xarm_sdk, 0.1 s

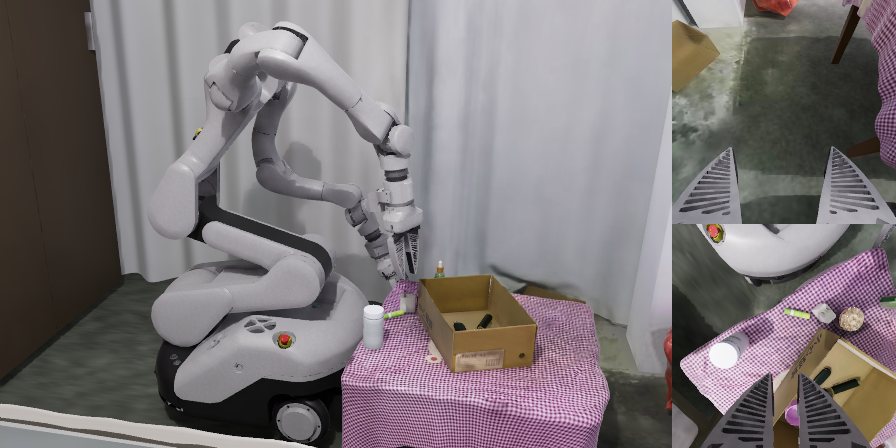R 483 -269 178, 14 -2 -99, 57 82 7, 32. L 433 230 -143, 50 1 -86, -2 -100 -2, 119. Base. Camera 679 -1847 878, -22 91 -34, 97 23 0
right.set_servo_cartesian([483.1, -269.3, 177.8, 176.2, 7.2, 144.6])
right.set_gripper_position(228)
left.set_servo_cartesian([433.2, 229.8, -143.2, -178.7, -30.2, -1.6])
left.set_gripper_position(841)
base.move(0.0, 0.0, 0.0)

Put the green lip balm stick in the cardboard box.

right.set_servo_cartesian([444.3, -264.9, 180.7, 177.0, 5.2, 150.0])
right.set_gripper_position(238)
left.set_servo_cartesian([433.1, 229.9, -143.2, -178.7, -30.2, -1.6])
base.move(-0.1, 0.0, 0.0)
